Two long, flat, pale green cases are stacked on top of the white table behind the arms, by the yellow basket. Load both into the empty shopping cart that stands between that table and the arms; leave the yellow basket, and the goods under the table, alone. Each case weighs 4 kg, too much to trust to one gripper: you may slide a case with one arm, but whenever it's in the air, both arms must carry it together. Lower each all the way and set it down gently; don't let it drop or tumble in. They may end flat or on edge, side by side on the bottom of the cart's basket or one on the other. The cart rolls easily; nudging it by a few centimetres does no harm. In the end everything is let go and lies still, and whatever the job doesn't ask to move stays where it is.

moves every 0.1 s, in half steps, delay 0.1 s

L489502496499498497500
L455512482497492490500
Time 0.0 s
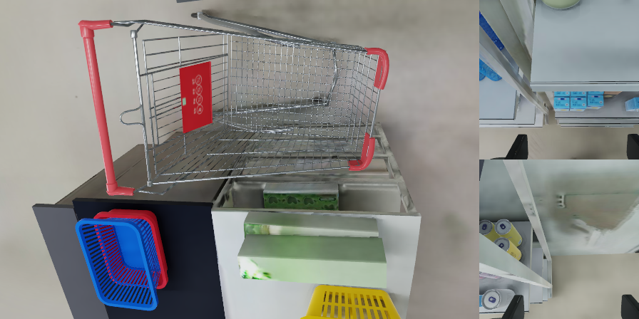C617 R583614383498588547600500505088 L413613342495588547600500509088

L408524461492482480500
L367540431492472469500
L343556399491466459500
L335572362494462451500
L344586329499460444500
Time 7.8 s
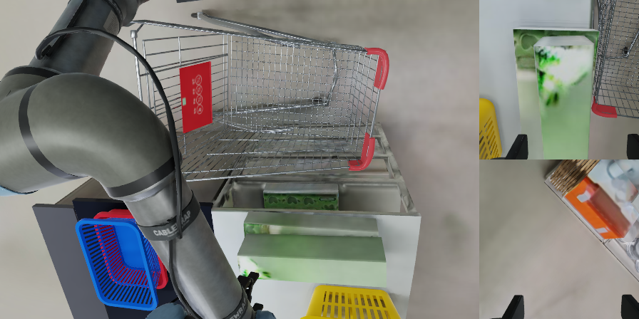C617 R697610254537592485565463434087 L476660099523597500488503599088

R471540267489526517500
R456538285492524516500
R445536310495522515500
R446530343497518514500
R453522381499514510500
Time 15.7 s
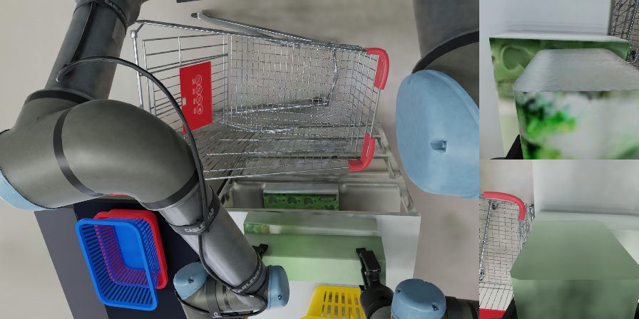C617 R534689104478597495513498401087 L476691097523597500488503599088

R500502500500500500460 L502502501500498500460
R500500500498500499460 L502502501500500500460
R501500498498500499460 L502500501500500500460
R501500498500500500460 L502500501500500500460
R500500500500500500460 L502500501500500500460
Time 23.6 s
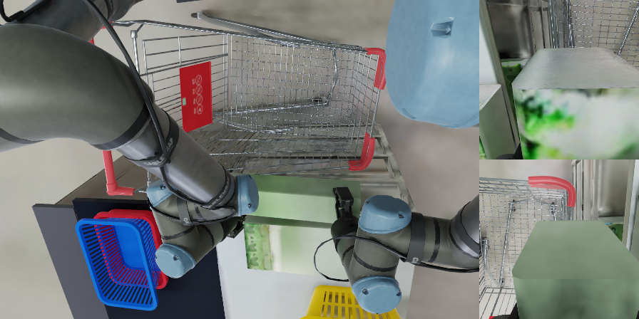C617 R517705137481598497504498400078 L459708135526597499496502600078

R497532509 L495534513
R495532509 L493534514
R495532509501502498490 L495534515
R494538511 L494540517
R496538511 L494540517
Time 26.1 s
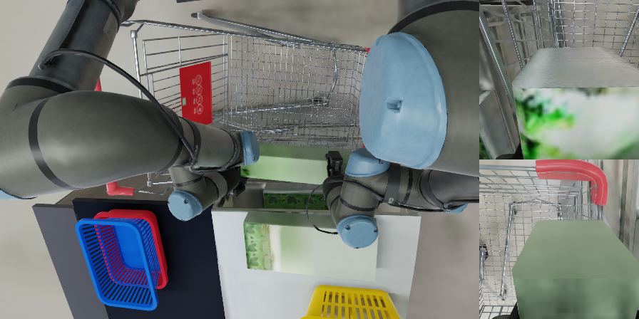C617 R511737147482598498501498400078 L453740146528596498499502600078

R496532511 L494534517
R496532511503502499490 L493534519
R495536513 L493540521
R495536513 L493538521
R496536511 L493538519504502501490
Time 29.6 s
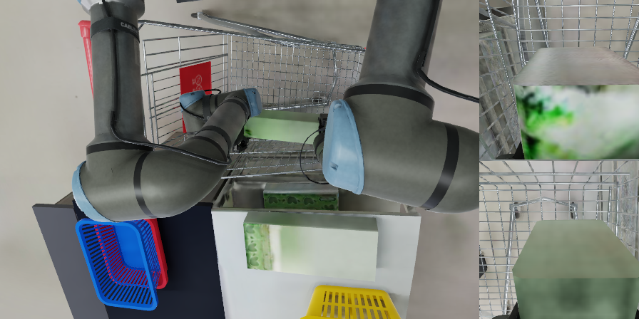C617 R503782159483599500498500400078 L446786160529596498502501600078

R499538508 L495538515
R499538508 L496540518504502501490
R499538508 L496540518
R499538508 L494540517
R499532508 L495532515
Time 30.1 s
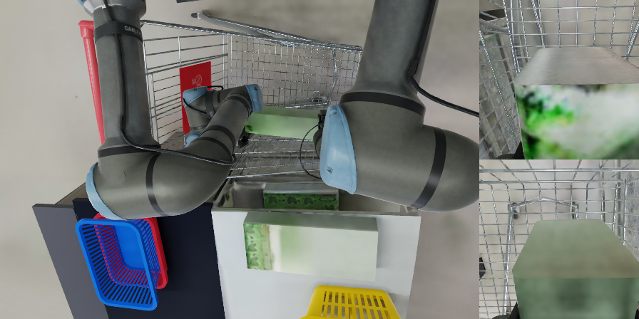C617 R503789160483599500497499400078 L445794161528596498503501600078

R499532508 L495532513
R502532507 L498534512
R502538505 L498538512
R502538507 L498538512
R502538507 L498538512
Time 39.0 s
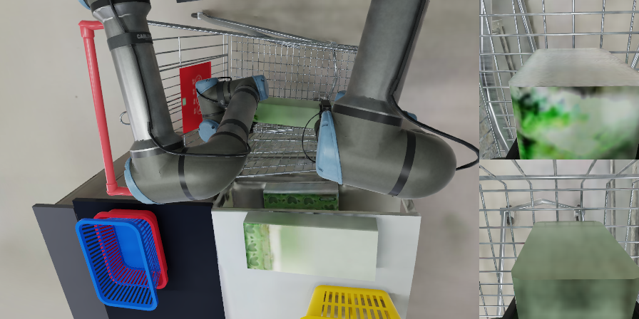C617 R502815161483599501497501400087 L444820164528596500503499600088

R501502504
R501502504
R501502504
R499490504 L500488500
R499478504 L498476499
R497468501 L498466499
R498470499 L498470499
R498470499 L497470501
R497468501 L497470501
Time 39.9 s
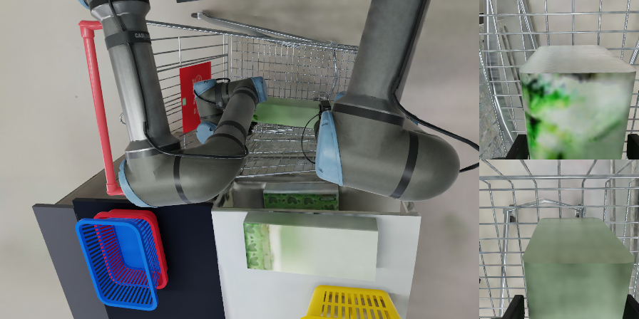C617 R502810161483599501497501400087 L444814163528596500503499600088

R496464501 L496466501
R496464501 L497466501
R498476499 L497478501
R500490500 L499492502
hold
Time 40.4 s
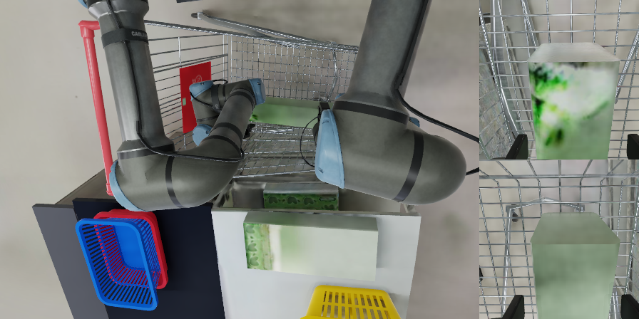C617 R502804161483599501497501400087 L444809164528596500503499600088

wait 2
R499486496499500502500
R498450489495500502500
R496398482487500506500
R497350480478498507500
R499316485474498508500
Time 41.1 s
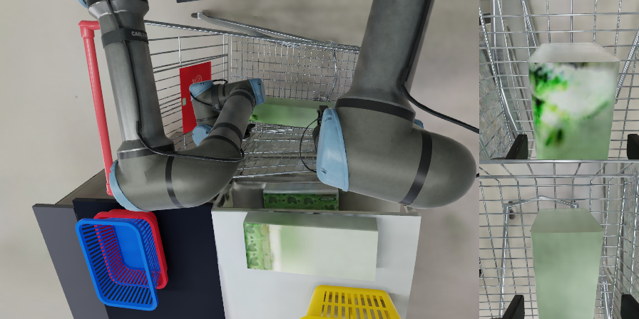C617 R501789159481598495497494400087 L444809164528596500503499600088

R501298496473498510500
R504292512471498509500
R506300525471498509500
R506320536472498507500
R507350541476498508500
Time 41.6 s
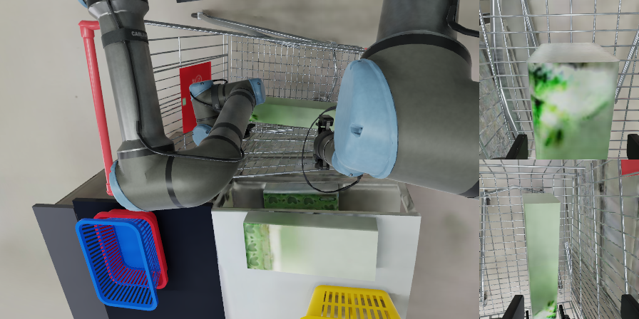C617 R502744163475593474500473404087 L444809164528596500503499600088

R507388539483498507500
R506430525488500504500
R503470510
R499492502
hold
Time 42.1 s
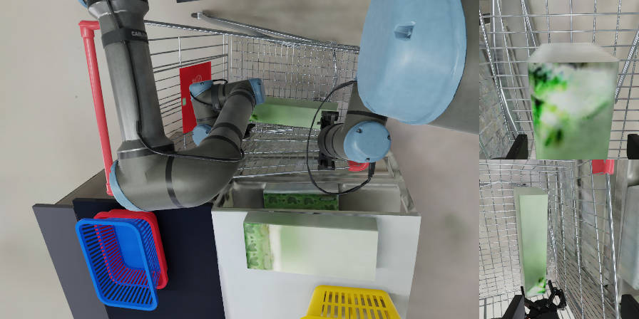C617 R503729168473590465501464407087 L444809164528596500503499600088

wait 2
R510488484
R540452448496500505500
R586402403488498509500
R632354375481498510500
R667322371478498509500
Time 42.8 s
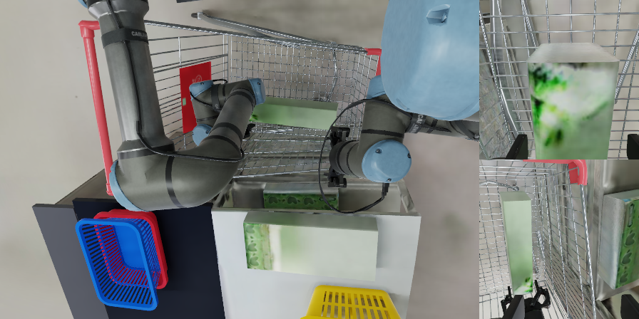C617 R516714154469586460503459409087 L444809164528596500503499600088

R685306386474498508500
R683310415473498505500
R655340447476498502500
R603392473485498501500
R546450489494498500500
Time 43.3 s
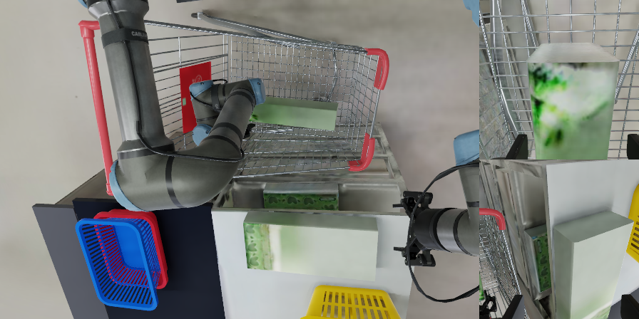C617 R553676136467576445506443418087 L444809164528596500503499600088

R511488498
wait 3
L502488494500502500500
L504456484500508500500
L509410469500518500500
L513366458499526502500
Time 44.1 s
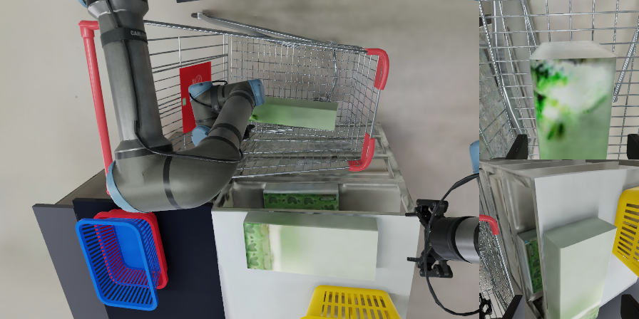C617 R554674136467576444507443418087 L444802162528596499508499600088

L517334459499534502500
L515312469499538502500
L512304485497540501500
L506306500497540501500
L502322518498540499500
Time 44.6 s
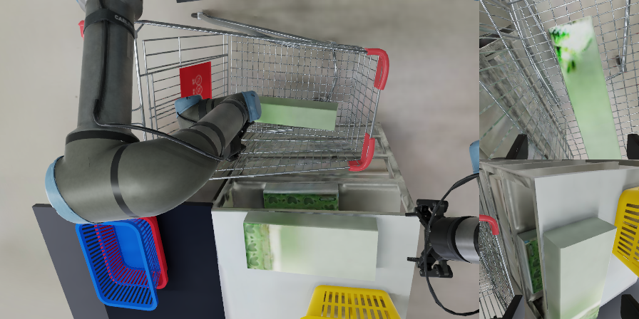C617 R554674136467576444507443418087 L447762157525596491536499593088

L499342527497538497500
L497372533497532497500
L496404528497524497500
L497442520498516499500
L497474508500508500500
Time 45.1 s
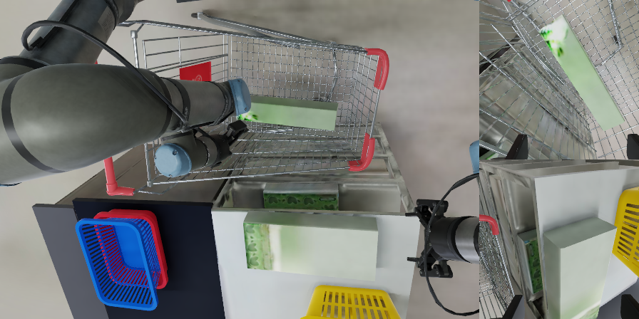C617 R554674136467576444507443418087 L446735163524596484557500582088

L499492502
L501496498
L501496496
L501498496
L501498496
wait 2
L505496493
L511488474500506500500
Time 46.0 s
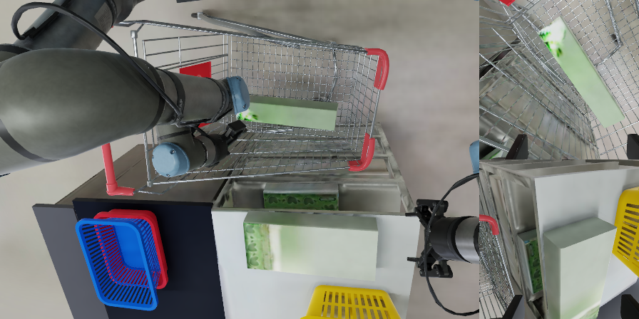C617 R554674136467576444507443418087 L446734163523596484558500581088

L523478449502514501500
L535462421501524503500
L547444404503528503500
L561424390503534503500
L570404383501538503500
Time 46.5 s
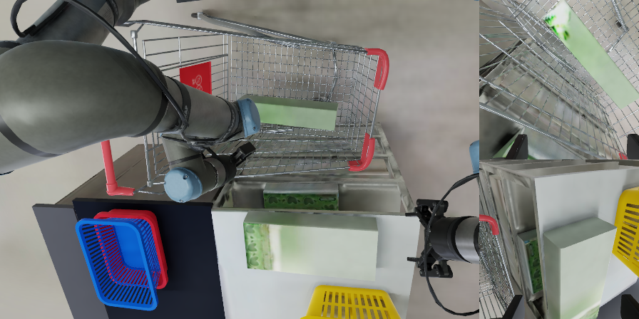C617 R554674136467576444507443418087 L454725146519597482571499570088

L578386383501542503500
L583366387499544502500
L586348397497546501500
L585336411496546501500
L581330429496544501500
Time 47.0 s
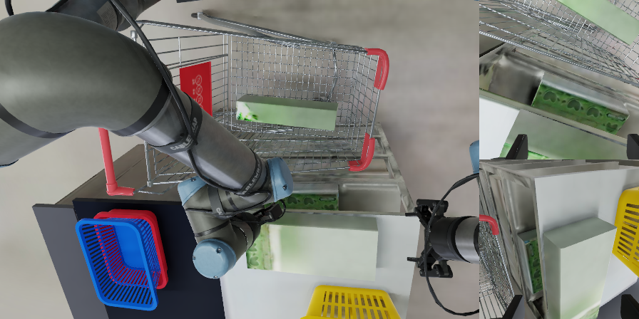C617 R554674136467576444507443418087 L473695122510597477591500541088

L575330446494540500500
L565338462492538497500
L554352475492534497500
L540374484494528498500
L528402493496520499500
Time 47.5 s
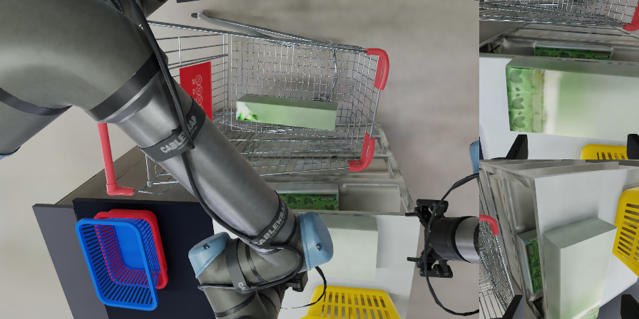C617 R554674136467576444507443418087 L487660113503596471599501513088

L516438497496512499500
L508470501
L502490501
L500496500
hold
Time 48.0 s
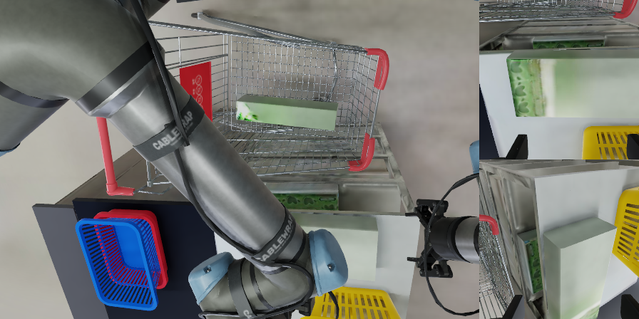C617 R554674136467576444507443418087 L489653113502595469600500508088

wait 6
L507508487
L522532451
L542570400503500499500
L555614358505500498500
L559650343507500498500
L552672344
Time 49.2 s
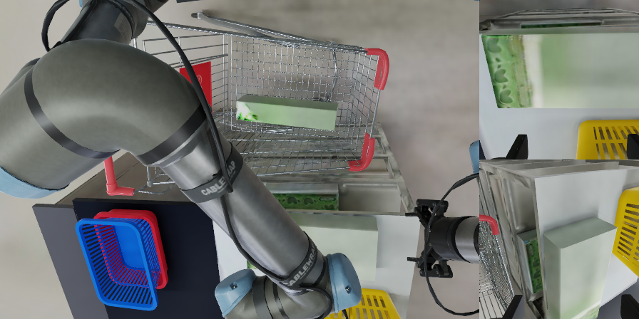C617 R554674136467576444507443418087 L498669090503596471600499508088

L539678363504500499500
L523658394
L511610434
L504552472
L502516494
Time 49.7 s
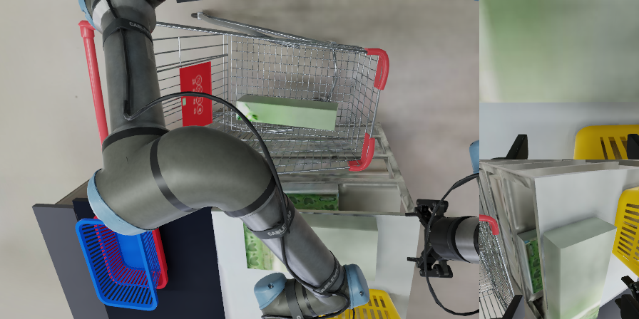C617 R554674136467576444507443418087 L503699069504596473600498507088

L500504500
L500504500
L500504500
hold
hold
hold
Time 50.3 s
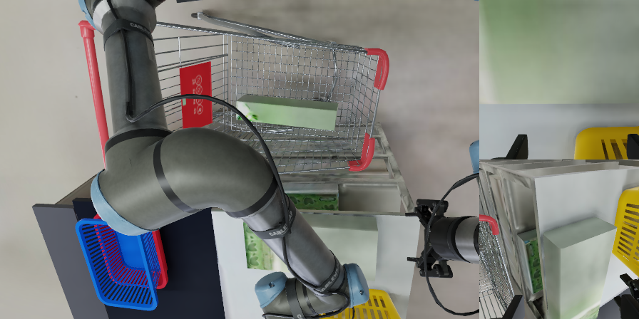C617 R554674136467576444507443418087 L504699069504596473600498508088

hold
L501512496
L500524494
L501532492
L501530492
L501530490
L501530490
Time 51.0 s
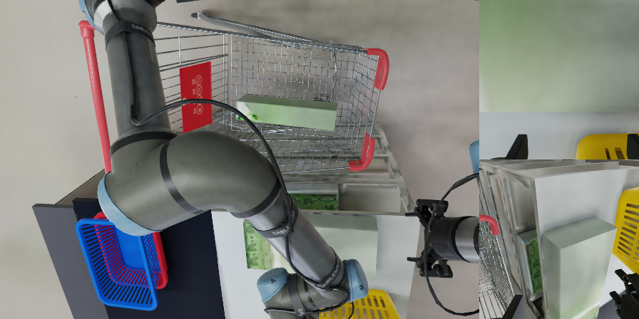C617 R554674136467576444507443418087 L504705067504596473600498508088

L501528492
L501528496
L501528498
L501532498
L500536500
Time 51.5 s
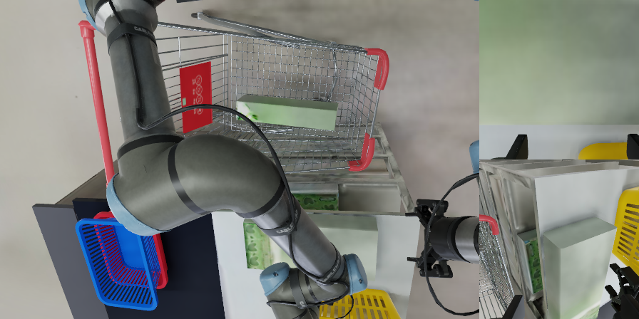C617 R554674136467576444507443418087 L504712066504596473600498508088

L500526500
L499512508
L497502514
R497510503497500501500 L498500518
R494522504 L502492513
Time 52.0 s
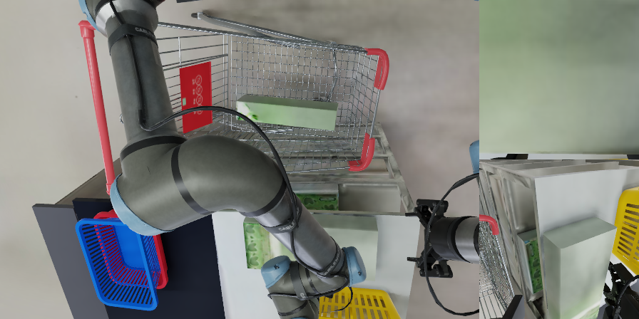C617 R554675136467576444507443418087 L503716067503596473600499508088

R491530507496500501500 L502492513
R491530507 L501494515
R491530507496500499500 L500496517
R491530507496500499500 L501496515503500499500
R491532507 L503496516
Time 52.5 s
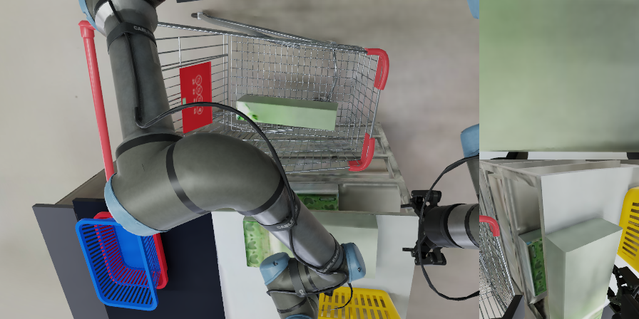C617 R552682138468574442506440420087 L503715070504596473600498507087

R491530507496500501500 L503496516
R494528506 L500496517
R491528507496500501500 L501496515
R491530507496498499500 L500498517
R491532507 L501496515500498500500
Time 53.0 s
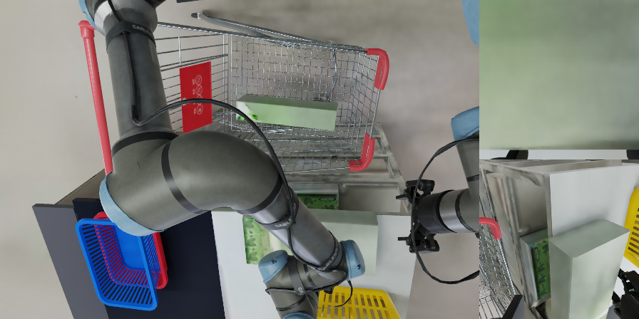C617 R551688139468573439506438422087 L503714072504596473600498507087

R491532507496498499500 L500498517
R491530507496500501500 L501496515
R490530509 L502498518
R491528507496500501500 L503496516
R490528505 L503496516
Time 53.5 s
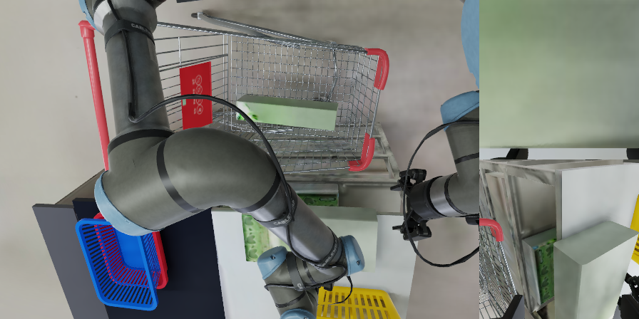C617 R549695141469571437507436424087 L503714075504596473600498508087

R486528503496500499500 L501496515
R486528503496500499500 L500496517
R486530503 L500496517
R487530502496498501500 L500496517
R487530502496498499500 L501496515
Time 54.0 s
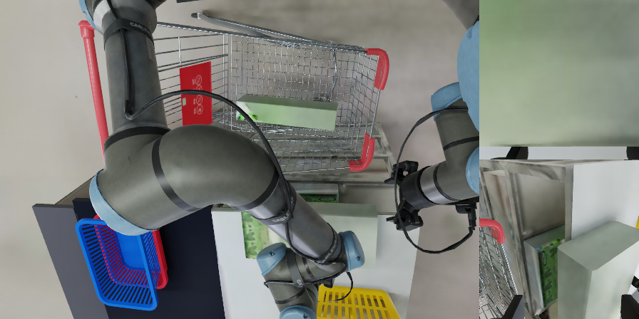C617 R546702142469569435506433426087 L503713078504596473600498508087

R486530503494500498500 L501496515500498500500
R486528503 L501496515
R489520502492500499500 L501496515
R490512499487498500500 L502496513
R494508498487498500500 L501486509
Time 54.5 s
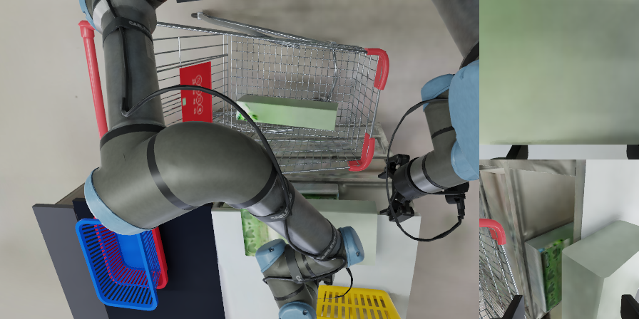C617 R543707142470566431506429430087 L502713081505596473600498509087

R496506499492498499500 L502474507
R498504499 L501464504
R496502501496500499500 L502460501
R496502499494500498500 L503460499
R496502499494500498500 L503462499
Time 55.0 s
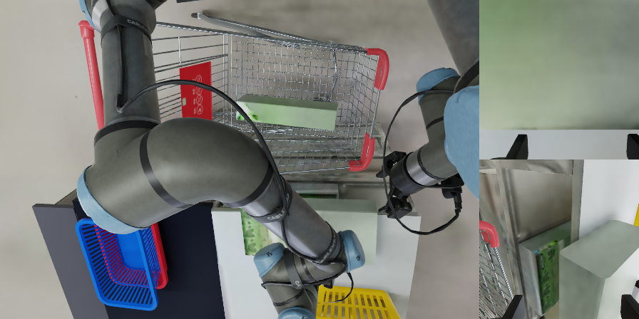C617 R543708142471562427506425434087 L502707081504596474600498509087

R496504499494498500500 L494466506494496504500
R496504501494498500500 L486468510488490509500
R496506499492498499500 L480472514485488512500
R496504499492500499500 L481474512487488512500
R494504498492500499500 L482476515487488512500
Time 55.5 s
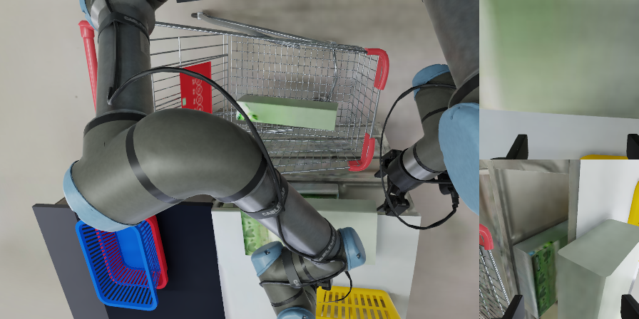C617 R542709141473559424506422438087 L499701083500594467599505515087

R494502498492500499500 L481476517485488512500
R494504498492498499500 L480476520485488512500
R497504497492498499500 L481478519485488512500
R494504498492498499500 L482480521485488512500
R495504496492500497500 L483484524485488512500
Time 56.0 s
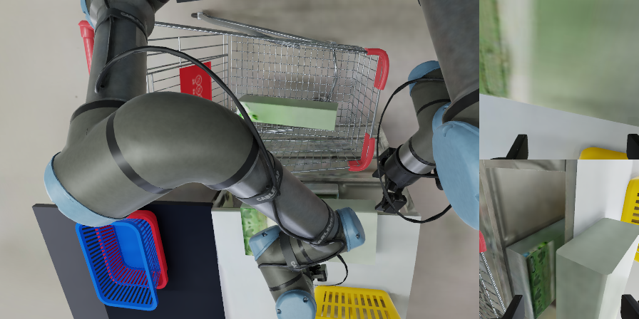C617 R541710141474554420506418443087 L495697087495590457596516523087

R494504498492500497500 L484484526485488512500
R495502496492500497500 L484486526487488512500
R494502498492498499500 L484488526485488512500
R495502496492498499500 L484490528485488512500
R495504496492498499500 L484490528485488512500
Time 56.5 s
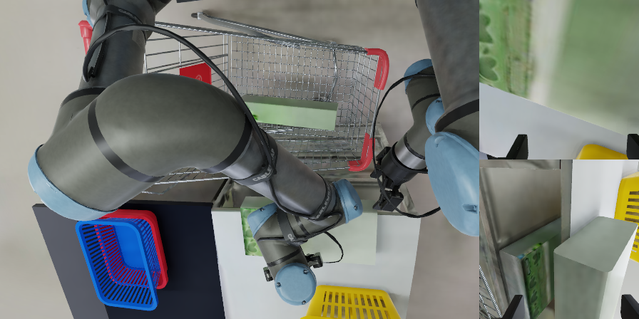C617 R540711140475549416505415448087 L491695093492584446591528530087

R495502496494500500500 L484488526487488512500
R494502498494500500500 L484490526487488512500
R494502498492500499500 L486490527485488512500
R493502495492498499500 L485490529485488512500
R495502496492498499500 L486490527485490512500
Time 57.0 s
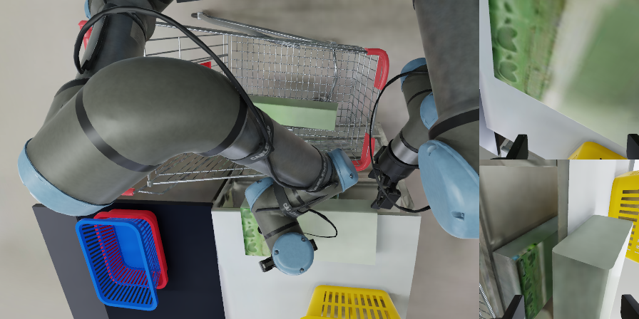C617 R539712140476545414505412453087 L488694098490577438586539534087

R495502496492498499500 L484490528485488512500
R495502496492500497500 L484490528485488512500
R493502495492500497500 L484490528485488512500
R495502496492500499500 L486490527487490512500
R494502498492498499500 L486492527487488512500
